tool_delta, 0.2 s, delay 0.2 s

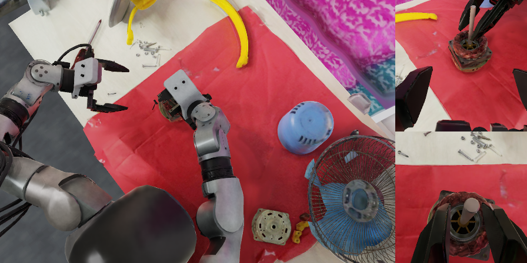R -49 858 280, -46 68 57, 78 0 63, 27. L -163 820 279, 90 43 -1, -1 -1 -100, 81. Camera 949, 0 98 22, 100 0 0

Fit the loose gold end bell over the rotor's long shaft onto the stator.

R497497491502500501501 L500500500500500500501
